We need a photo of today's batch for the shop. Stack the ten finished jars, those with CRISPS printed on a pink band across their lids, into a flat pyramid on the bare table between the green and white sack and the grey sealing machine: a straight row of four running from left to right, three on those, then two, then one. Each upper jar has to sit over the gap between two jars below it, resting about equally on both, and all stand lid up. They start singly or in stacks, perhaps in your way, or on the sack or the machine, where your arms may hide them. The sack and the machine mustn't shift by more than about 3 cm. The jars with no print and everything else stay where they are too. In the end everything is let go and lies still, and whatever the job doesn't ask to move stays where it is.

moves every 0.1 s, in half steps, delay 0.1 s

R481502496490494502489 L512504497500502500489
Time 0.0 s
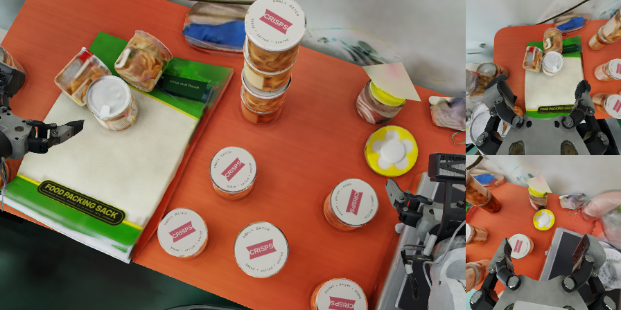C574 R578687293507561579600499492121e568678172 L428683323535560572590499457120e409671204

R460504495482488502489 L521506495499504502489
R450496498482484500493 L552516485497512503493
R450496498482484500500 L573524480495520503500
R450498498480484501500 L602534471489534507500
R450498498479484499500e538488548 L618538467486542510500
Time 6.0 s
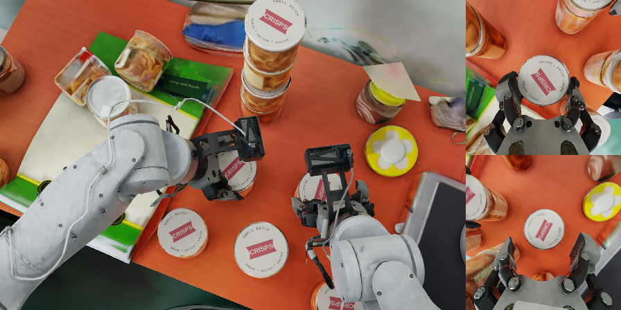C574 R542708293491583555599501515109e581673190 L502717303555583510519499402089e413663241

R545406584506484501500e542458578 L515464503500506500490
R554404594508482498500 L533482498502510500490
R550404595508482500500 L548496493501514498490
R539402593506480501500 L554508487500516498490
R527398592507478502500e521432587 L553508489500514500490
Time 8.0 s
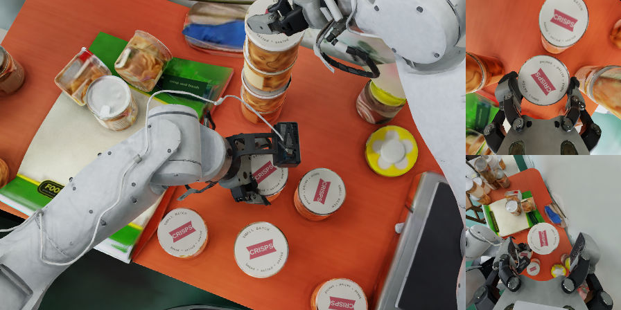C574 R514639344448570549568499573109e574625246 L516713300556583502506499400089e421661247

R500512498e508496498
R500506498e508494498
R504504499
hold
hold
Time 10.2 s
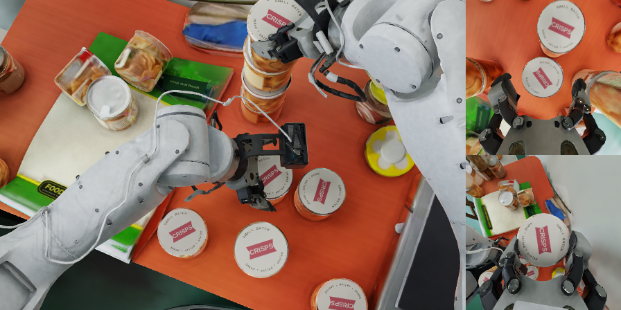C574 R515655343448571547568500574089e578633243 L518711300556583502505499400108e420660248

R507468461 L401486508500494502500
R519494436 L385492503500492502500
R530526402e581540435 L384496481500490502500
R533536383e591542418 L396494460498490500500
R536544376 L420496423498490500500
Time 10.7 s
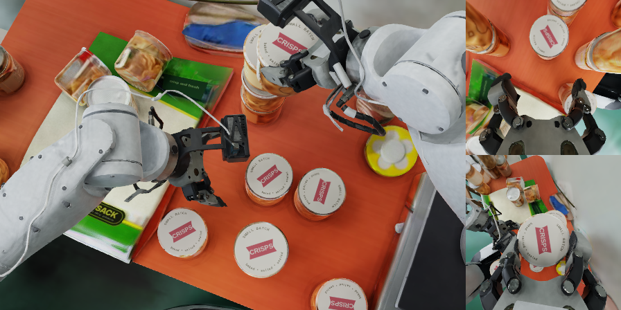C574 R520652325448571548568500573089e590637232 L492706298556583506512499401108e400656240

R532542379 L433496403500490502500
R527554399 L455498398498494500500
R523570418 L462500412499496502500e450488430
R517604442 L475500440e471494449
R510626458 L484502459498498500500
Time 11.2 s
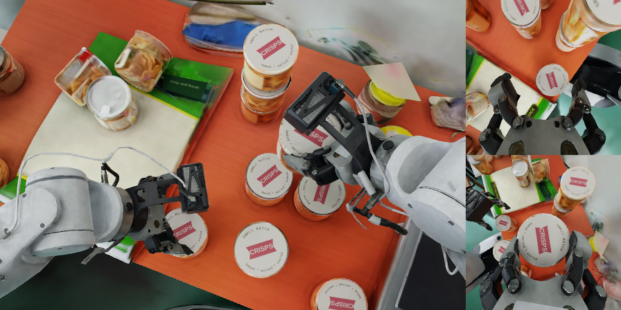C574 R527665304448570549567499574089e604644213 L481704279555583510518499402108e384653226

R505624470 L489504482
R501608479 L494506493
R501570494 L496504499
R501548494 L496504499
R500518498 L496504499
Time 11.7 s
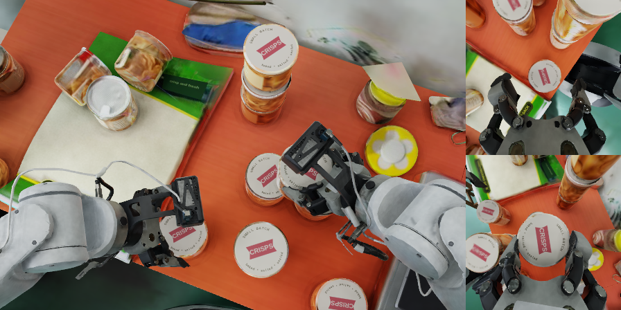C574 R528690299448571548568500574089e605650204 L480704276556583510519499402108e382652222

R498506499 L496504499
L496504501
L496504499
L498504499
L498504500
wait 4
R500514500 L500522498
R498530500 L499540496
R500536498 L500560492
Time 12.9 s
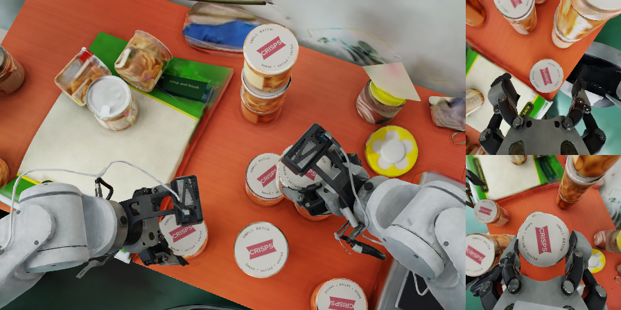C574 R528693299448570548568499574089e604651203 L479708276555583511519500402108e383653221

R497530497 L500570492
R500518498 L500558492
R499512496 L500540492
R500506498500500500522 L501522496
R500504498500500500522 L499516496
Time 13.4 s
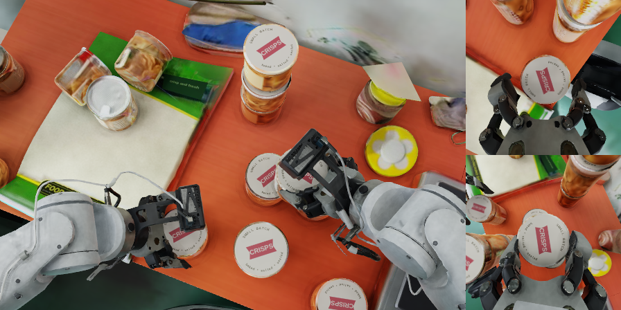C574 R528697299448570548567500574090e604652203 L479719276555583510519499402108e385656219

R500504498500500500519 L499508496500500500460
R501504498 L501504496500500500460
R501494496 L501502496498500500460
R501482498 L501502498498500500460
R501454498 L500490498500500500460
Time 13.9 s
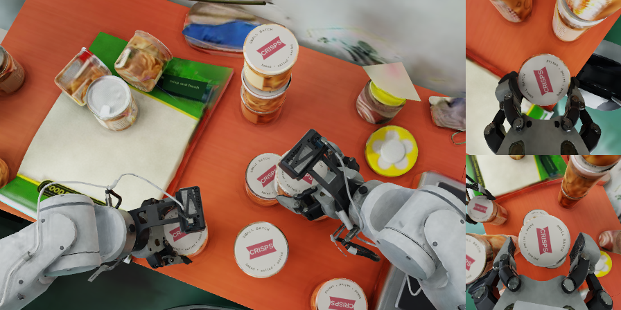C574 R527696299447570548567500574109e604651203 L479720275555583510519499402088e385656219

R504432501 L500478498500500500460
R498430492500498498500 L503458503
R494440483497496495500 L505446511
R477466454494492491500 L517454545
R463484433493490489500e495506497 L527470570
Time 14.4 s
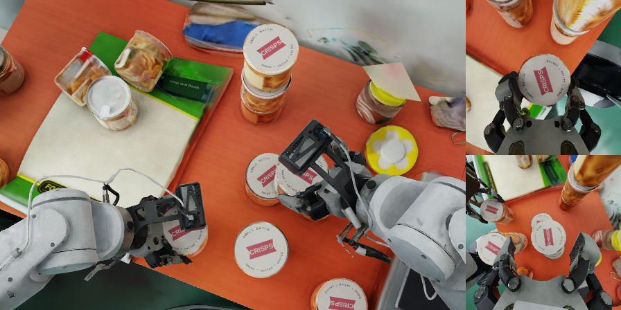C574 R525681295448573545566500575109e605649205 L480712278554583509519498402088e387656223

R448502404490488486500e491514496 L543482601
R439508391488486486500 L553488617
R441510401489486490500 L550488613e583518572
R453508417492488492500 L542488597e575508562
R470508444494494493500 L529492567
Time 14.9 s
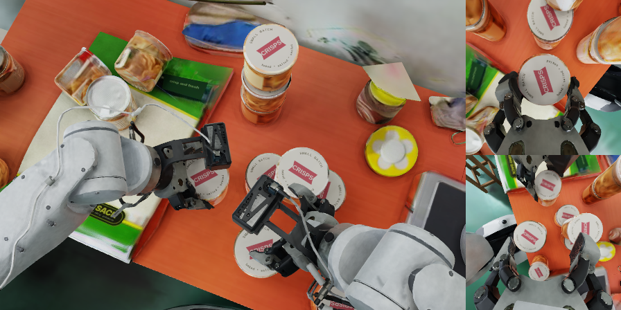C574 R513682272453582534558500581109e603651206 L491710302555583509519498402088e401660237

R478506462 L517494545
R491504482e508486506 L509496518
R496504491e510484506 L504496507
R504502499 L502496501
R503502497 L502496501
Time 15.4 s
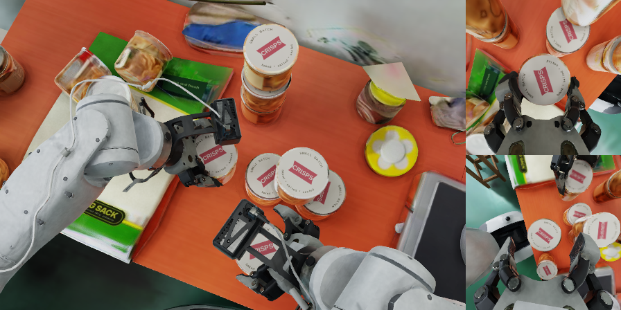C574 R510683268453582532557500582109e603650207 L493710307555583510520499402088e407660242

R503504497 L502496501
R504504499 L502496501
R503504497
R503504497
R501504498
hold
R501504498
R501502498
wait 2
R502522500 L510514498
R502540500 L517526496
R503562495 L515542494
R503572495 L509550496
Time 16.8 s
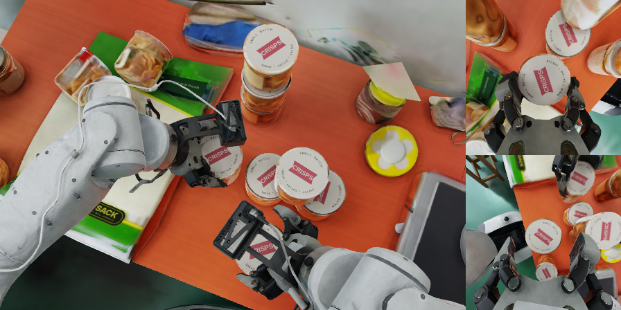C574 R510689268453582533557499582109e603651205 L496713308555583511519500402088e408660242

R504560493 L501544494
R505544495 L499532494
R501526498 L498518499
R503518497 L497514497
R501508498500498500460 L497508497500500500522
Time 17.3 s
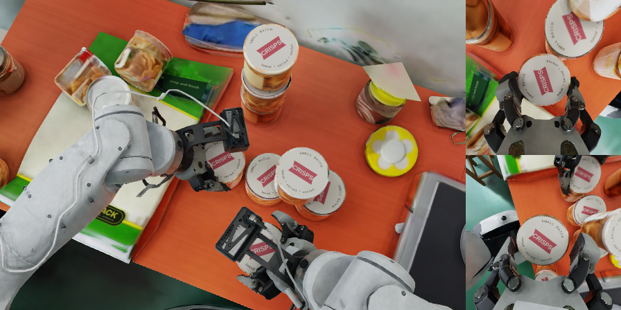C574 R510698268454582532557500582109e603653202 L496719307555583510519499402088e410661242

R501506498500498500460 L497508497498500500522
R501504498500500498460 L498506499499500502519
R503504497498500499460 L496506499
R503492497498500499460 L498494499
R504480499498500499460 L496484499
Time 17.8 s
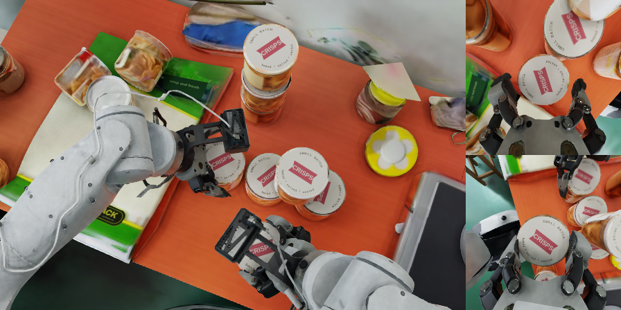C574 R510698267454583531556500583089e604652202 L497719307555583509519499402109e410661242

R508462500 L496456501e483488508
R513448501 L493436506e482484512
R547456497 L492424518502496501500
R576468492 L491422531502490500500
R615482489 L486418561502484500500
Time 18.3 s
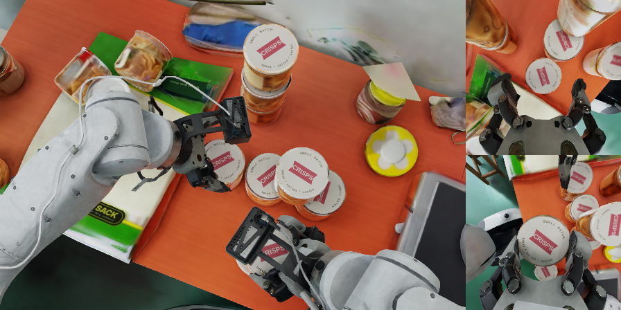C574 R518689266453583531556501583089e609646198 L496704309555583511522498402109e409658246

R631488487 L481418585502480501500
R641492513 L487416600502476501500
R637492539 L498416601502474500500
R623494575 L524414589500472500500e540446562
R606494598 L546414577500474500500e549440564
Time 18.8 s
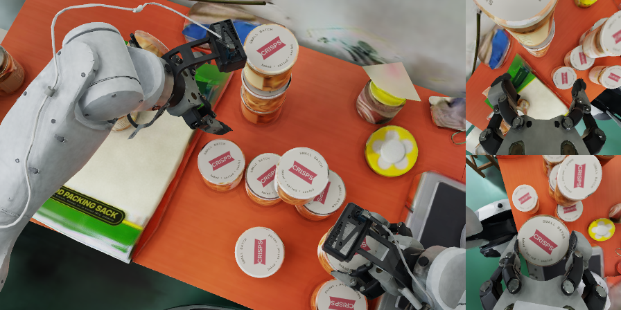C574 R550687271453583530555501583089e619632186 L496683331551583522542498409109e417650257

R578512594 L568418558502478501500
R561532582 L581426544500478502500
R537560553 L577440529500486500500
R523574534e479542515 L563450524500490500500e549448531
R507562511e483536504 L535472518500492502500e524456523
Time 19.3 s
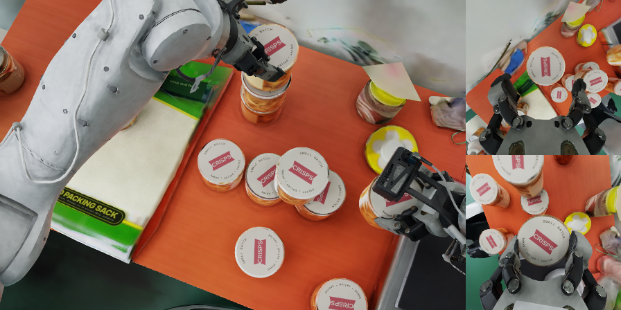C574 R564697288454583532556499583089e616637192 L514665341548583530556498417109e431638268

R500542502 L520480514
R500518500 L505496505
R500506500 L502500501
L498506500
L498504500
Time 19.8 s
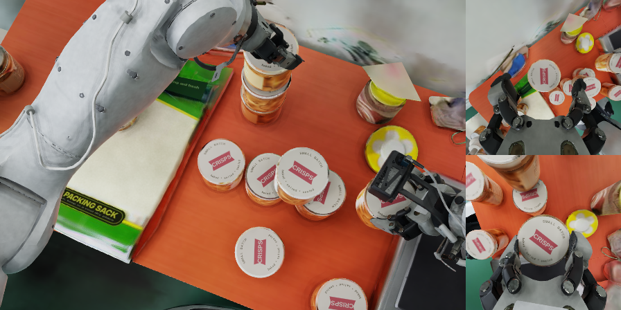C574 R564702289454583531556500583089e614641193 L517663343546583531557499418109e434634270

L496504501
L496504501
L496504501
L496504501
L496504501
L498504500
L498504500
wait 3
R491514498 L498522500
R483526496 L500540498
R482548492 L497562497
R486560493 L499570496
R494560493 L498558499
R497554497 L498542499e491504498
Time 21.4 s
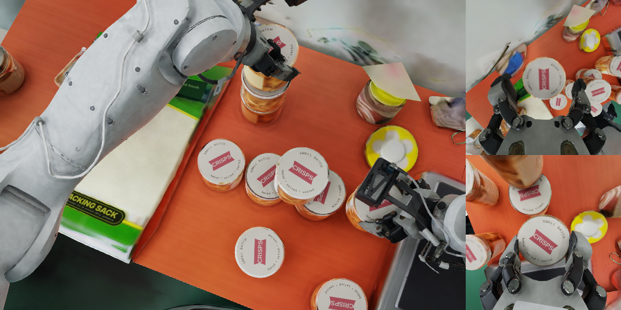C574 R561713288454583532556500583089e612645193 L517676342546583531557499418109e433637268

R500540498 L500522500e492498502
R497528497 L498512500
R498516499 L500500502500498500460
R500508498 L500500502500498500460
R500504498500500500522 L502500500500500500460
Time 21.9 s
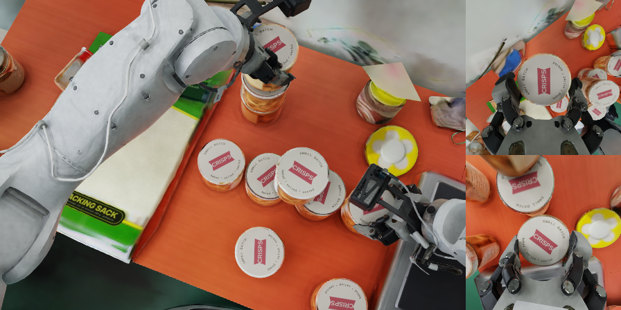C574 R561719288454583531556500583089e610647194 L517679342546583531558499418089e433638268

R500504498500500500522 L502498500500500500460
R500502500500500500519 L502486500500500500460
R501504498 L502474500500502500460
R501490498 L503458497
R501478498 L501444496
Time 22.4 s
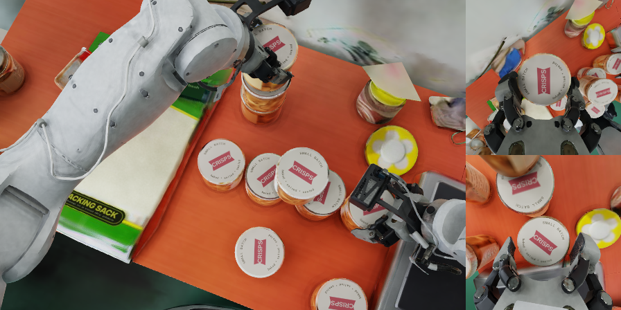C574 R560718288453583531556501583109e611646193 L516676341545584530557499418089e431638268

R501458494 L493464471503504497490e461494501
R500446490 L485490446503508497490e440510492
R485448456 L471526412502522500490
R474456426 L467544391500534500490
R462464388 L463554381500540500490
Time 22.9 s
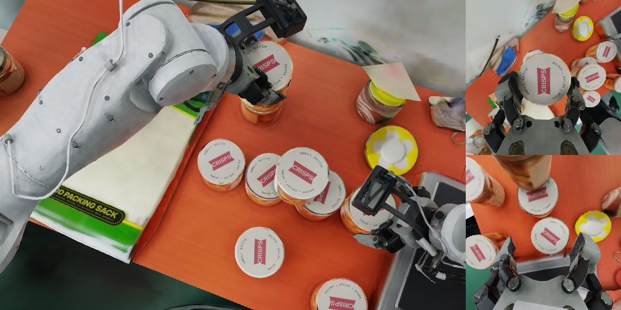C574 R557706280453582532557500582109e615639187 L511676326550583525545500411089e419640265

R457466373 L464554377500542500490
R454468369 L470560402498534500490
R455472373 L479564429498524499490
R465494397 L489550462500514498490
R474516418 L494538483500508500490
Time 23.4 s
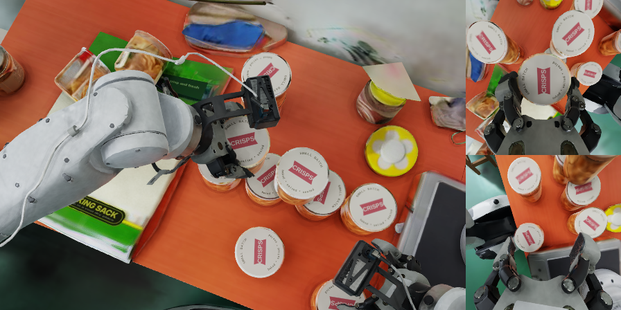C574 R547699253453582533557499582109e621623173 L504691305554583510521499402089e405646256

R486530452 L501516496
R493532473 L502506500
R498522490 L504498501
R499510494 L504496501
L504496499
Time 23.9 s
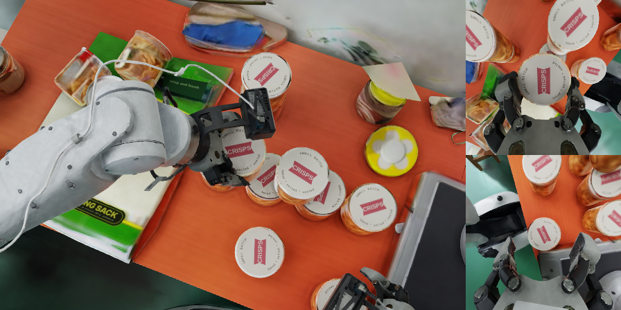C574 R545703246453583532556500583109e621620171 L504693304554583510520499402089e404647255

L504496499
L504496499
L504496499
L504496499
L502496500
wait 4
R500520500 L508514500
R502538500 L516532498
R500556498 L515538494
R498566499 L511532493
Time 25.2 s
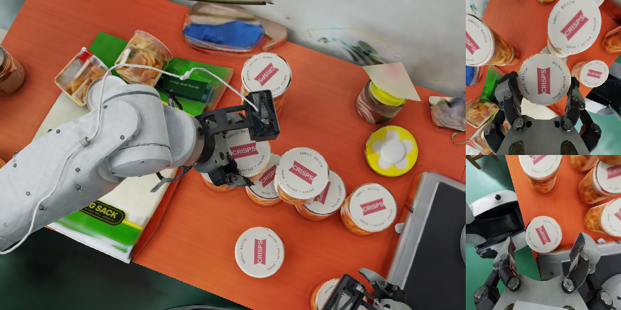C574 R546709246454583532556499583109e621623171 L506696304555583510519500402089e405648255

R495554497 L503518497
R497538497 L501512496
R498520499 L500508498500500500521
R498512499 L500506498500500500521
R496504501500500502460 L500504498500500500518
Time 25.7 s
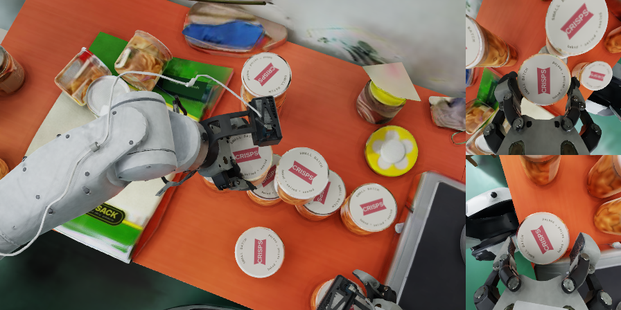C574 R545719246454583532557500582109e619630172 L507699304555583510519499402105e406649254

R498502500500500502460 L500504498
R498500499500500500460 L493496498
R500502498500500500460 L487486497
R500490498500500500460 L477468497
R500478498500500500460 L470456497
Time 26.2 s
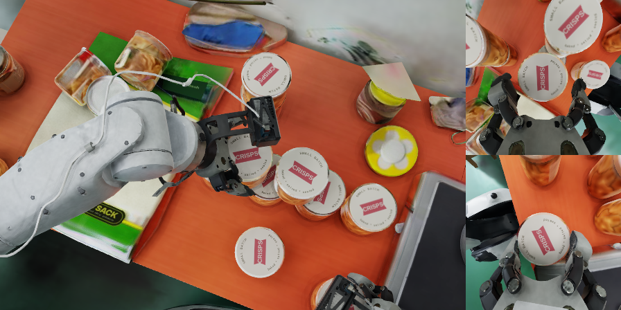C574 R545719246454583532557500582089e619628172 L505696303555583509519499402108e405648255

R498444500 L483456523500496500500
R499418504 L498466544501492498500
R501400512504500499490 L520474575504478491500
R501394514502504500490 L534480597503468487500
R505412538 L541482611504462485500
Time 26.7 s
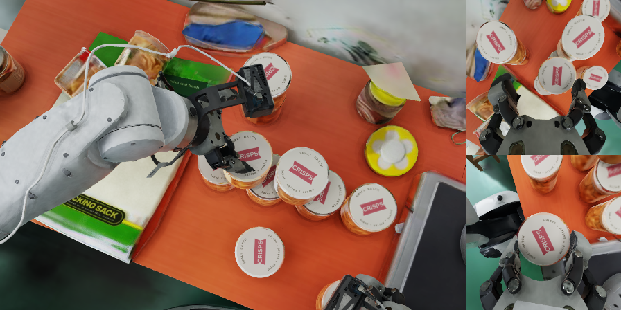C574 R545701246454583531559502581089e621622172 L507688316558579519532499405108e408646257

R508434560504504499490 L545480619508456484500e571516514
R515462597506508499490 L539484600507464486500e566512511
R517478621504510501490 L535488578503476489500
R521486637504512501490 L518496555503486495500
R520486641504510501490e460602580 L513494536501492498500
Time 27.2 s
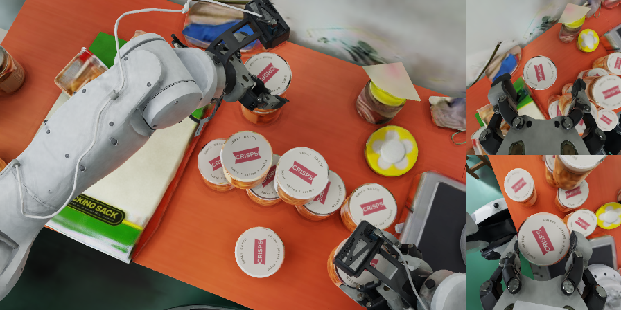C574 R550693268458584535564501577088e619631180 L516684339559571539556499417108e421648260

R515488622505508503490e460580573 L504500517
R513488604503506503490 L501498506
R510492567
R503490547502502501490
R499494521
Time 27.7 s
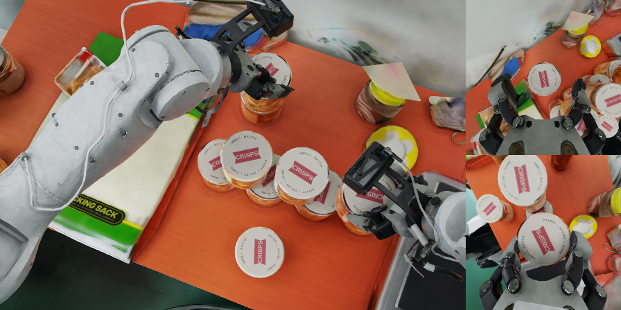C574 R553692289459583537567500574088e612644194 L517683341559571540557499418108e423647262

R500494508
R499496504
R499496504
R499494502
R499494502
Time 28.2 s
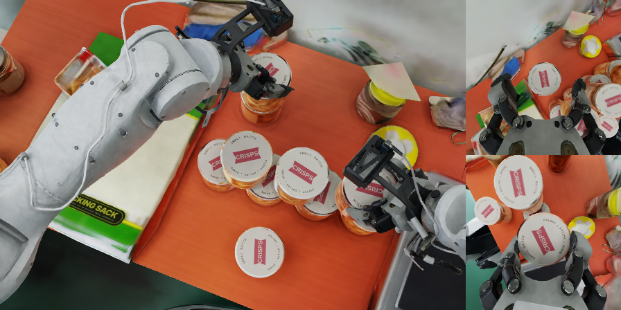C574 R554692290459583537567500574088e611645195 L517683341558571540557499418108e423647262

R499494502
R499494502
R499494502
R499494502
R499494502
R499496502
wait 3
R490514502 L500520500
R482530502 L500540500
R483534498 L501562496
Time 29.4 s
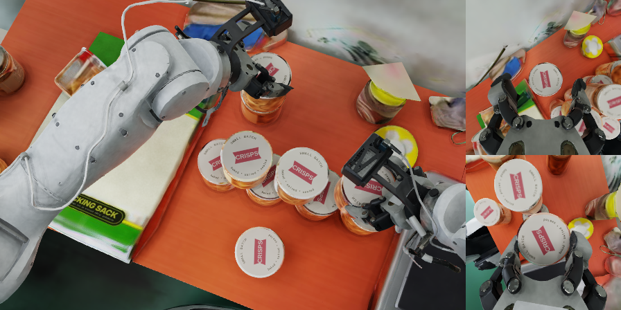C574 R553693291459583538567499574088e611645195 L516685342558570541558500418108e424647261

R487530497 L502574491
R496520499 L502562491
R498514499 L501544494
R500508500500502500522 L501524498
R500506498500500500522 L501516496
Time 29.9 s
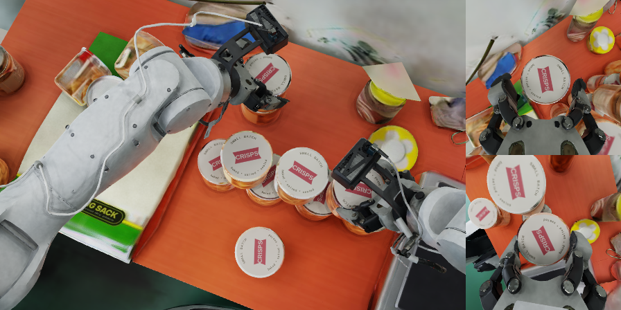C574 R551698292459583538567500574090e609647196 L516698342558571540558499418108e425650259

R500504498500500500519 L503510495500500500460
R500504498 L503508495500500500460
R504496493 L503506495500500500460
R508486490 L501506496498500500460
R518468481 L501494496498502500460
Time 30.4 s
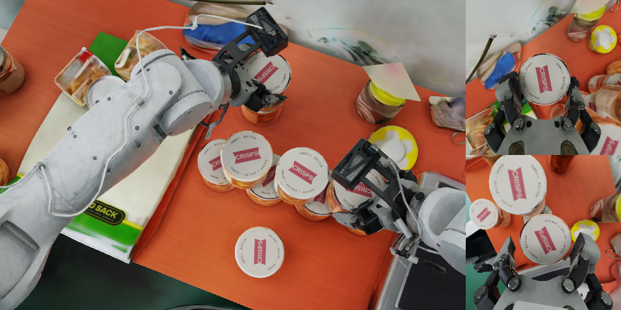C574 R551696291458582538567500574109e611646194 L517699342558571541558500418088e425650259

R523456476 L501482496498502499460
R517464461502500501500 L501452498
R505480445505500505500 L503424503
R490502416509500510500 L505396505
R479514396512500514500 L504388501
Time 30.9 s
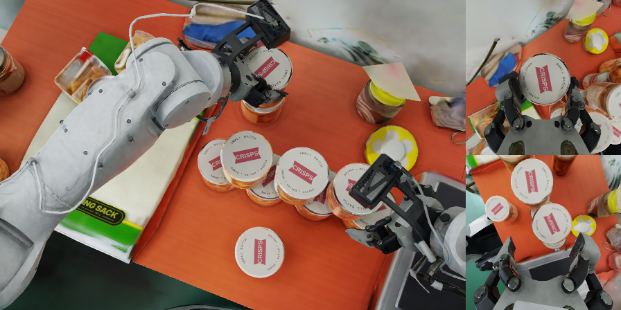C574 R552688281454577544568499574109e616636184 L516687340557572539557498418088e424649260

R478522394507500513500 L505404480e494496501
R481522404504498509500 L505426462e492508492
R488518433503498505500 L509460426
R493516452 L509482401
R498510476 L510496380
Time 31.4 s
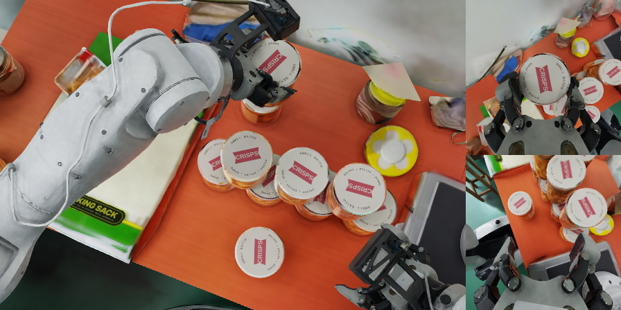C574 R548690262447570548567499574109e622618171 L517672328558571540558499419088e420649259

R502506489 L510500372
R503506495 L510500387
R501506498 L510500405
R501504498 L505500437
R501504498 L504500458
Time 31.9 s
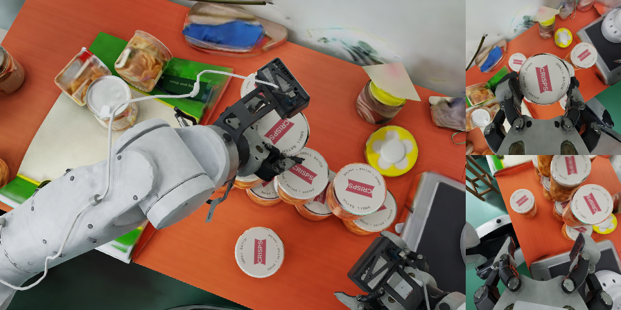C574 R547690261447570548567500574109e622616170 L519672303558571539557499418088e415655252

R501504498 L500500482
R501504498 L501500494e493494504
R501504498 Le493492506
R501504498
R501504498 L502496500
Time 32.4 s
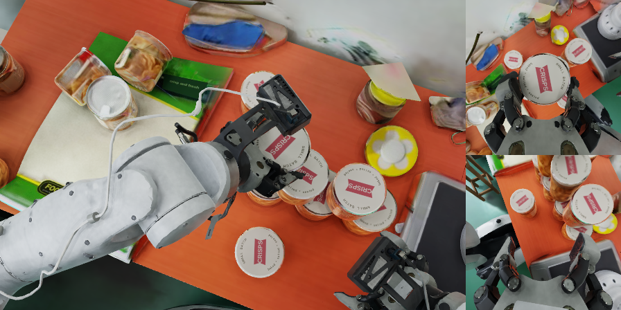C574 R547691261447570548567500574109e622617170 L519672301558571539557499418088e413655251

hold
hold
L502496500
L502496500
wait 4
L498514500
L498530500
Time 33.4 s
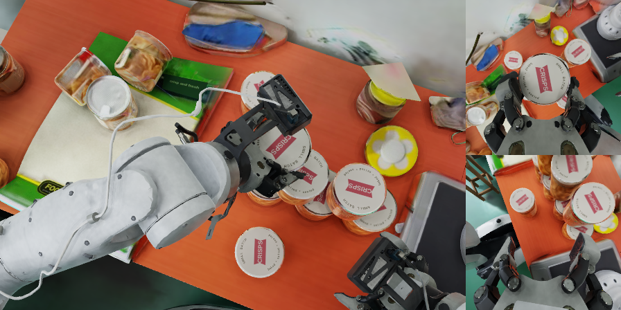C574 R547691261447570548567500574109e622617170 L519671301559570540557499418088e413655251

L498538499
L498532499
L498520499
L498516499
L498510499500500502523
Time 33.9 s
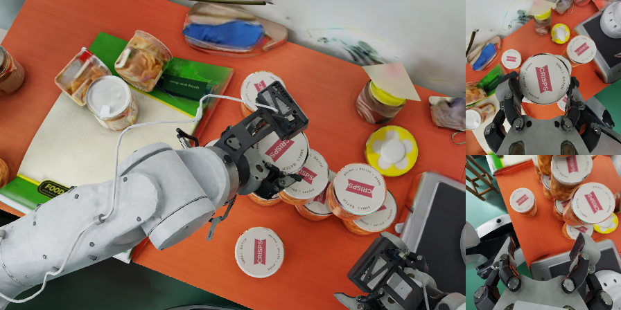C574 R547691261447570548567500574109e622617170 L519677301559571539557498418088e412656250

L498508500500500502523e493492506
R496500501 L498506499500500502519e493492506
R490502502 L498504500
R476506504 L495494495
R466508506 L490486492
